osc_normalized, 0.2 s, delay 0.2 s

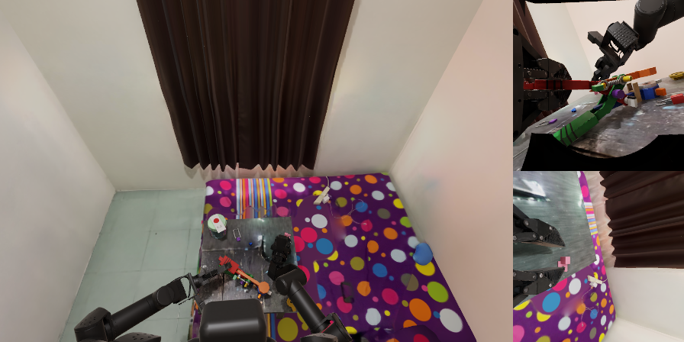R 585 -227 48, 83 -25 -50, -29 -96 0, 35. L 420 58 100, 52 -84 -16, 18 30 -94, 16. Camera -40 -46 1335, 65 -2 -76, 0 -100 2

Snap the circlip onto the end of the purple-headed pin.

[0.075, -0.023, -0.048, 0.000, 0.000, 0.000, 0.33, 0.000, 0.000, 0.000, 0.000, 0.000, 0.000, 1.00]
